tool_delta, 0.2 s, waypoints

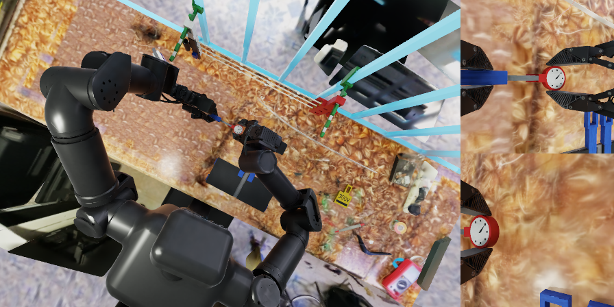R 37 977 86, -39 90 20, -46 0 -89, 44. L -72 966 142, 45 86 -23, -45 0 -89, 20. Camera 996, 0 100 -2, 100 0 0

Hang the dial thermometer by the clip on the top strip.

R504500499500500500456 L495500498500500500480
